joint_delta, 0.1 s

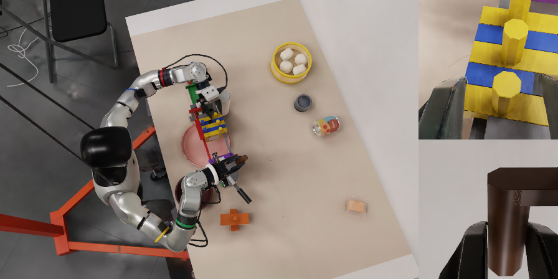R joints -78 -60 28 -17 -65 -40 59, 386 -89 307, 95 24 -20, -23 97 6, 17. L joints -66 60 -32 30 -34 20 -79, 362 133 172, 20 -80 -56, -97 -24 0, 36. Camera 224 -340 1413, 7 29 -95, 97 -24 0

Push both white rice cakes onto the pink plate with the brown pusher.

R500500500500500500500483 L502500498495499505503464
